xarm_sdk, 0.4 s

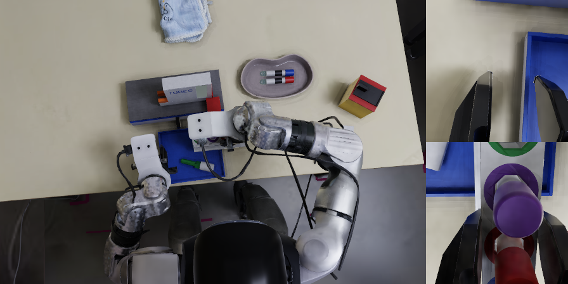R 255 -2 81, -2 35 -94, 100 4 -1, 30. L 243 160 33, 69 7 -72, 8 -100 -2, 26. Camera 114 31 921, 15 -1 -99, -7 -100 0
right.set_servo_cartesian([254.6, -2.5, 80.5, -179.4, -20.3, 92.1])
right.set_gripper_position(316)
left.set_servo_cartesian([242.7, 159.8, 33.1, -178.7, -43.7, 3.7])
left.set_gripper_position(274)

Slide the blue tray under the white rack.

right.set_servo_cartesian([256.2, 35.0, 78.0, -179.3, -20.5, 92.8])
right.set_gripper_position(158)
left.set_servo_cartesian([233.3, 173.9, 61.2, -181.8, -46.2, -5.2])
left.set_gripper_position(275)
